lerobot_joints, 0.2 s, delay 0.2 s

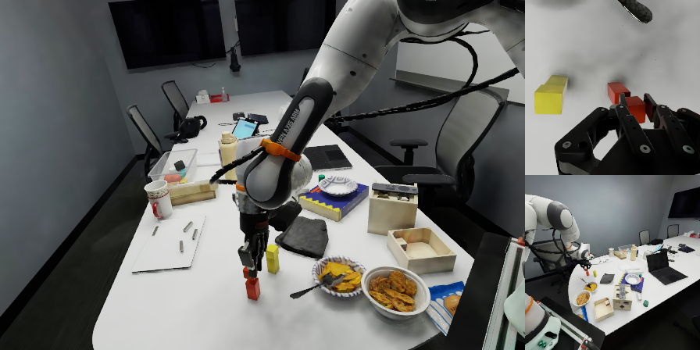R joints -5 38 23 -118 -1 152 -8, 541 218 103, -9 22 -97, -35 91 23, 30. Camera 109 562 630, 66 -62 -43, -72 -69 -10
{"j1.pos": -4.7, "j2.pos": 37.7, "j3.pos": 22.6, "j4.pos": -118.0, "j5.pos": -1.2, "j6.pos": 152.5, "j7.pos": -8.5, "grip.pos": 34}

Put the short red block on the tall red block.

{"j1.pos": -3.1, "j2.pos": 40.1, "j3.pos": 21.0, "j4.pos": -116.3, "j5.pos": -2.2, "j6.pos": 153.3, "j7.pos": -8.3, "grip.pos": 0}
